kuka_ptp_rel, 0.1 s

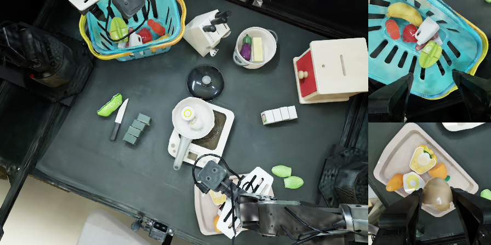R joints 23 4 20 0 63 40, -147 -141 108, -2 3 -100, 96 -28 -2, 37. L joints 42 -23 32 0 80 62, 158 302 182, 0 0 -100, -94 35 0, 55. Camera -108 14 706, 14 5 -99, 37 -93 1

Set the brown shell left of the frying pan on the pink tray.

R: PTP_REL {A1 -0.16, A2 -1.85, A3 3.02, A4 -0.19, A5 -0.95, A6 0.43}
R: GRIP(0.0)
L: GRIP(54.2)
